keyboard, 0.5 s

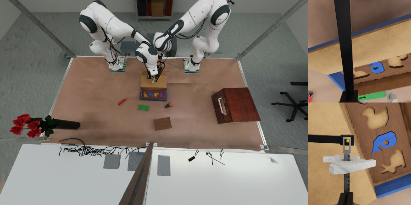R -55 836 554, -11 99 3, -42 -2 -91, 6. L -42 851 645, -23 81 -54, 92 -1 -40, 9. Camera 1063, -1 95 31, 100 1 0

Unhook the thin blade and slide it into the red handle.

R> d10 f2 s5 k1 l1 x6 L> x9
